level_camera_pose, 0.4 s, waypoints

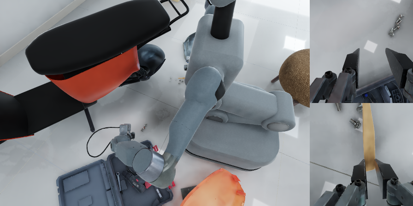R 314 1201 973, -12 99 1, 4 0 100, 14. L -163 1095 410, 1 85 53, 100 0 -1, 36. Camera 1244, 0 86 51, 100 -1 0
R579800493488599501504500600014 L459774352501585553600500499036

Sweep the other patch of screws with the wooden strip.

R579800495489599504531500595000
